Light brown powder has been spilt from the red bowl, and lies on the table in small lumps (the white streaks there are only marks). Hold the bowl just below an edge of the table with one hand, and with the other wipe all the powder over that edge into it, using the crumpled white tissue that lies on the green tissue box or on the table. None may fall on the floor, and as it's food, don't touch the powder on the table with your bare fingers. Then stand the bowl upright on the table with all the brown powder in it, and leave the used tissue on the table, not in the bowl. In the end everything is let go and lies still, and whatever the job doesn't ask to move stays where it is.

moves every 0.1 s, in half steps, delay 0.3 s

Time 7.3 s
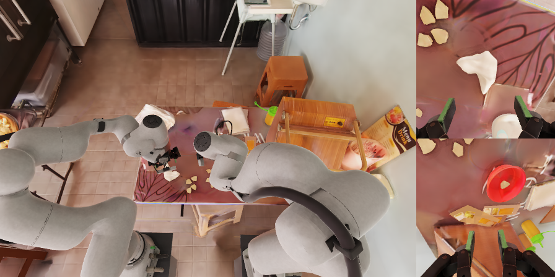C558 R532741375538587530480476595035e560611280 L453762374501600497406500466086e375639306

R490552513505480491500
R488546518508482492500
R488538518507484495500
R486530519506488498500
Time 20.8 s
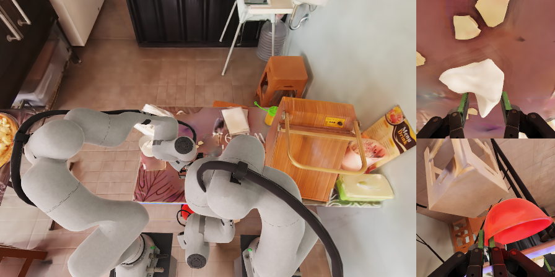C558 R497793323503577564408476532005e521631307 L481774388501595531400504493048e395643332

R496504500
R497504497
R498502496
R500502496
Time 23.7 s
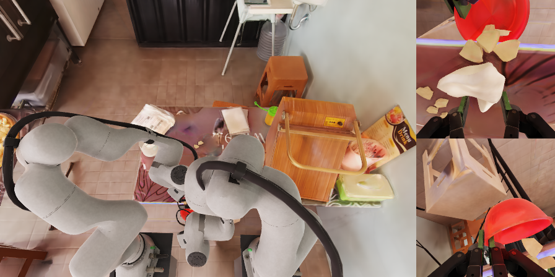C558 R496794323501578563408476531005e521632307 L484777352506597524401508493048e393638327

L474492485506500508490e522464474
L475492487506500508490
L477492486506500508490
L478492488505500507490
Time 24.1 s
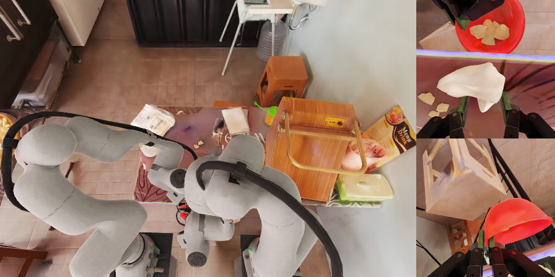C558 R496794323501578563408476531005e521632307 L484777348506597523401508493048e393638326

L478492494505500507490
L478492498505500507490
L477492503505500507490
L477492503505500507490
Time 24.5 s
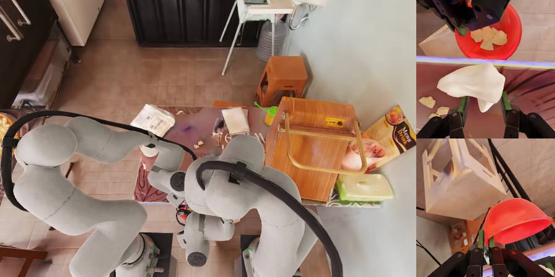C558 R496794323501577563408475531005e521632307 L484777345505597523400507493048e394636326

L479492502505500507490
L481494501505500507490
L486496502504500505490
L492498501
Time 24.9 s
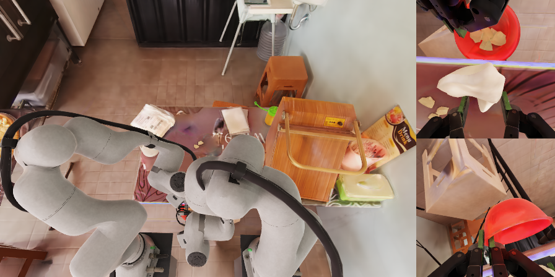C558 R496794323501577563408475531005e521632307 L483777345504597524400506493048e395635324

hold
hold
L504500498
L506500498
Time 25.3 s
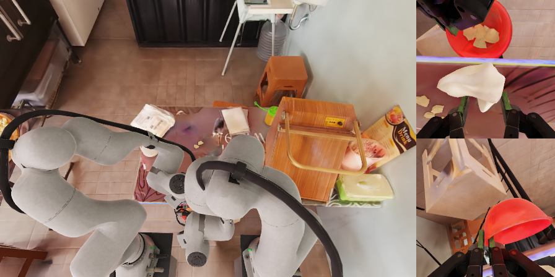C558 R496794323501577563408475531005e521632307 L481776346502596526400504493048e396633323

L504500498
L504500498
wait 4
R518500497500506500495 L509476511
R536500494500514500495 L514450524502500499490
R548500491499518498495 L523438549
R553500491499518498495 L525438570507504501490
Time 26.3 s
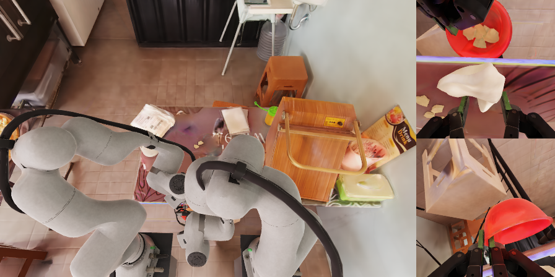C558 R496794323501577563408475531005e521632307 L481776345502597526400504493048e396632322

R551498492500516500495 L526444582510504504490
R539496495500512500495 L518462564509504505490
R537496495500514500495 L520476568509506507490
R540494496500514500495 L521490576510506509490
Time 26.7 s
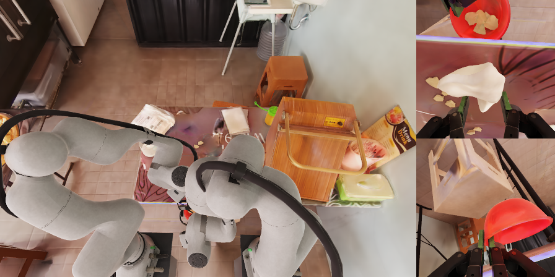C558 R501794322505577563410476537005e521632307 L485767351504596527401506491048e395631318

R544494497500516500495 L529496590512504508490
R538494497500514500495 L526500578510504509490
R540494496500514500495 L528500582512504508490
R540492498500514500495 L530502587513506510490
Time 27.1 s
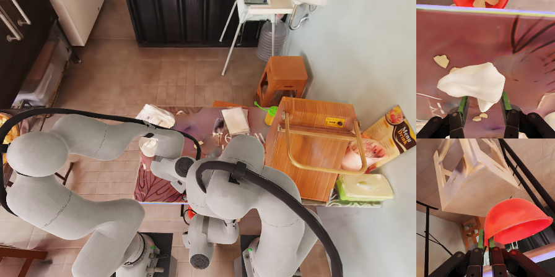C558 R505794321508578563412476542005e521632308 L489763361505595530401507492048e396630319

R544492497500516500495 L533502599515506509490
R539492499500514500495 L526502584512506508490
R539490499500514500495 L530500587514506507490
R539490499501514502495 L533502590514506507490
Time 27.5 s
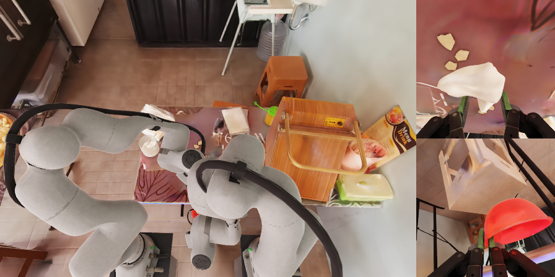C558 R510795320512578562415476547005e521632308 L494763371504594533401507492048e401632324

R542490498501516502495 L537502599514506507490
R536490498501512502495 L533504584511506506490
R526488500500508500495 L535514585511506506490
R517488504502506499495 L535522583510506504490
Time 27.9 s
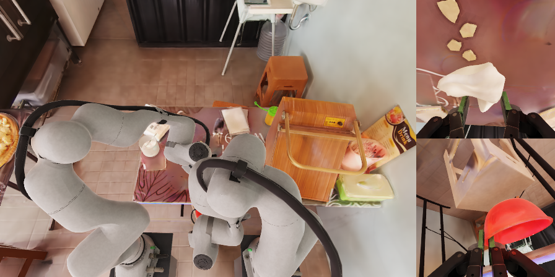C558 R515795319516578561418476552005e521632308 L498762384502592539400506492048e407634330

R511488506 L536528580510506504490
R509488505 L528524562509506505490
R508488503 L521534541506506504490
R506490504 L513540527504506505490
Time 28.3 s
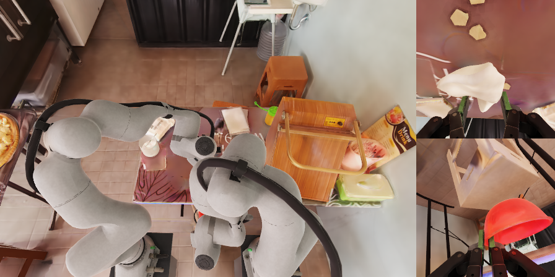C558 R517795319518578560419476554005e521632309 L502762393502591542400505493048e410637335

R504490505 L508544520504504505490
R503492503 L508540518504504505490e498550538
R502496499 L510534518506502504490e497548534
L510526518505502502490
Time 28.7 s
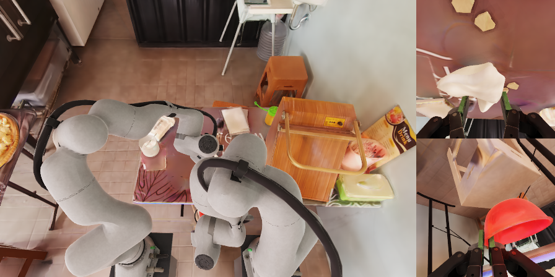C558 R518794319519577561420476555005e522631308 L505766398502590543400505494048e411642339

R498502496 L510524518
R498502496 L507522517505500502490
R498504496 L506524515506500504490
R499504498 L506524515508502503490e500534522
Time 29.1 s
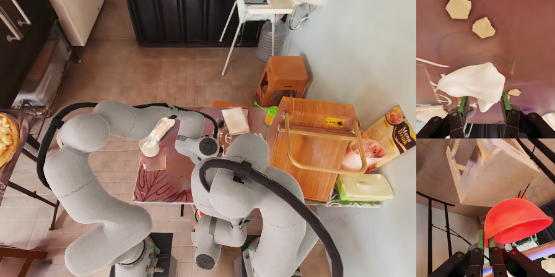C558 R519793320519577561420476555005e523630308 L505770398502590543400504495048e410646342

R499504498 L506520515508502503490e498534520
R499504498 L506514515505502502490
R499504498 L506510515
R499504498 L505506517505500502490
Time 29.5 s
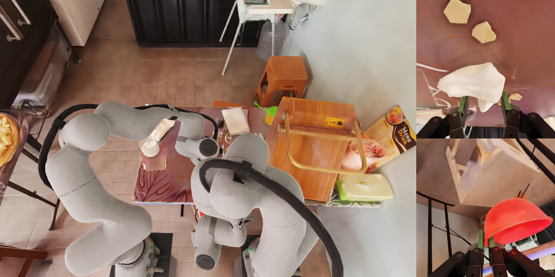C558 R519793319518577561420476555005e523630308 L505773397502590543400504495048e410649344

L503502518508502503490
L503502518508502503490
L504502514505500502490
L506502508
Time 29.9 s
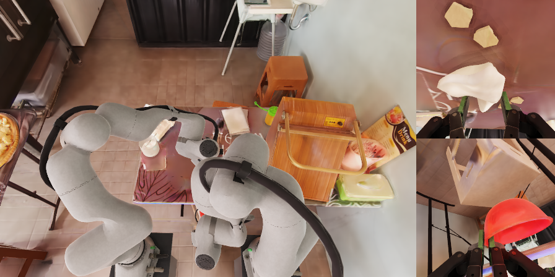C558 R519793319518577561420476555005e523630308 L505774397502591542400505495048e409651345

L504502505
hold
hold
hold
